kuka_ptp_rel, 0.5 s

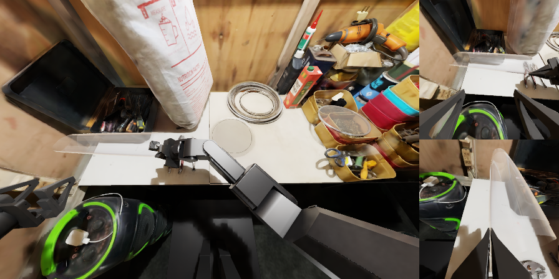R joints -17 -7 45 -80 -4 45 31, 413 233 107, 7 87 -48, 99 -1 13, 1. L joints -46 -16 57 131 54 -21 -50, 284 424 249, 83 5 -55, 6 -100 0, 88. Torso joints 20. Base. Camera 218 28 576, 50 -1 -87, -1 -100 0

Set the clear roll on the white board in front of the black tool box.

R: PTP_REL {A1 -3.38, A2 -2.04, A3 6.63, A4 12.19, A5 3.05, A6 -6.18, A7 -7.76}
R: GRIP(0.0)
L: GRIP(88.3)
